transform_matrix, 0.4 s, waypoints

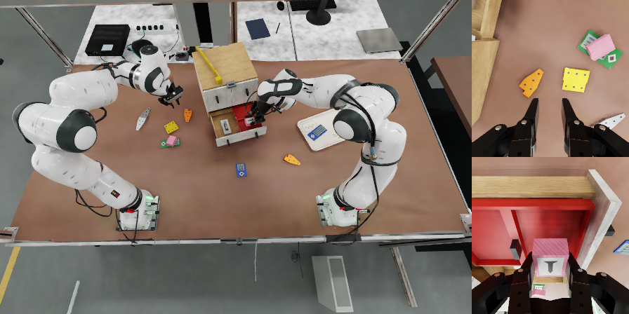R 439 -81 119, -14 48 -86, -96 -28 0, 41. L 482 331 222, 2 -1 -100, -63 77 -2, 29. Camera -274 -8 1192, 41 1 -91, -1 -100 -2
right matrix: 0.240 -0.960 -0.143 0.439 -0.829 -0.279 0.485 -0.081 -0.505 0.002 -0.863 0.119; gripper: 0.041
left matrix: -0.775 -0.632 0.021 0.482 -0.632 0.775 -0.014 0.331 -0.008 -0.024 -1.000 0.222; gripper: 0.029

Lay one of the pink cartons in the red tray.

right matrix: 0.250 -0.957 -0.148 0.439 -0.825 -0.291 0.484 -0.080 -0.506 0.001 -0.862 0.107; gripper: 0.001
left matrix: -0.776 -0.631 0.021 0.458 -0.631 0.775 -0.014 0.286 -0.008 -0.024 -1.000 0.220; gripper: 0.046
